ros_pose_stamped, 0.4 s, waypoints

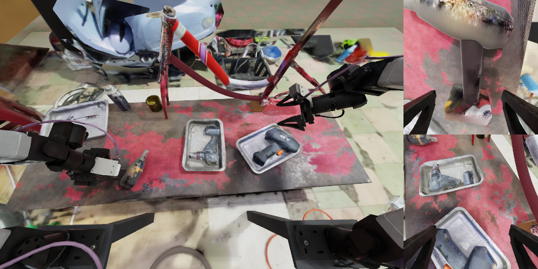R 387 -311 243, 17 72 -67, 97 -26 -3, 89. L 213 383 121, 3 5 -100, -100 7 -3, 79. Camera 103 -2 641, 44 -1 -90, -2 -100 1
right_pose: {position: {x: 0.3870, y: -0.3107, z: 0.2433}, orientation: {x: -0.729, y: -0.553, z: -0.313, w: 0.256}}
right_gripper: {position: 0.0886}
left_pose: {position: {x: 0.2132, y: 0.3833, z: 0.1212}, orientation: {x: -0.683, y: 0.730, z: 0.007, w: 0.030}}
left_gripper: {position: 0.0792}

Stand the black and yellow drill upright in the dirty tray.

right_pose: {position: {x: 0.3870, y: -0.3106, z: 0.2450}, orientation: {x: -0.727, y: -0.555, z: -0.315, w: 0.254}}
right_gripper: {position: 0.0896}
left_pose: {position: {x: 0.2110, y: 0.3834, z: 0.0404}, orientation: {x: -0.681, y: 0.732, z: 0.005, w: 0.035}}
left_gripper: {position: 0.0784}
